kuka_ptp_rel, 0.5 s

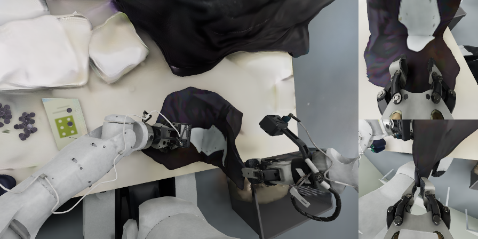R joints 1 -16 2 -143 46 57 54, 178 -126 297, -18 43 -89, 2 -90 -44, 9. L joints 60 -60 -18 -81 79 -35 6, 243 -44 36, -8 -87 -49, -100 9 0, 50. Camera 309 192 717, -1 -33 -94, 0 -94 33

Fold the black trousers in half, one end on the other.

R: PTP_REL {A1 11.61, A2 -15.68, A3 -13.70, A4 3.02, A5 19.92, A6 -0.07, A7 -23.32}
R: GRIP(0.0)
L: GRIP(50.1)
